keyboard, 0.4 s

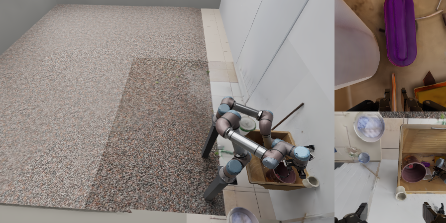R 926 1207 398, 46 89 -3, 7 0 100, 88. L 1317 2049 871, 7 100 -1, -98 7 19, 20. Camera 2095, 0 80 61, 100 0 0

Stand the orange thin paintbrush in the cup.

L> f4
